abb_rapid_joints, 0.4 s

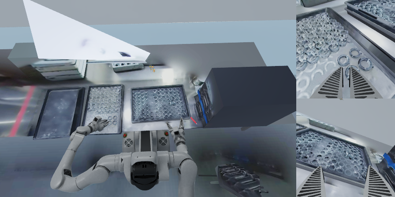R joints -157 5 6 -166 -21 -24 18, 350 -256 160, 91 1 -42, 15 -94 31, 119. L joints 135 61 -38 -123 -45 42 -29, 424 344 32, 54 -37 -76, -57 -82 0, 18. Camera -119 -18 1401, 49 -2 -87, -5 -100 0
T_ROB_R: MoveAbsJ [-156.5,4.6,5.9,-166.4,-20.6,-23.8,17.9], vmax, fine, tool0;
T_ROB_R: g_MoveTo 119.1;
T_ROB_L: MoveAbsJ [135.4,61.2,-38.1,-122.6,-44.7,41.5,-28.6], vmax, fine, tool0;
T_ROB_L: g_MoveTo 17.6;

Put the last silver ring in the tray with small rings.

T_ROB_R: MoveAbsJ [-157.1,6.8,5.9,-166.2,-19.0,-24.1,17.1], vmax, fine, tool0;
T_ROB_R: g_MoveTo 110.3;
T_ROB_L: MoveAbsJ [133.6,62.9,-46.1,-128.4,-51.4,52.1,-27.8], vmax, fine, tool0;
T_ROB_L: g_MoveTo 18.5;
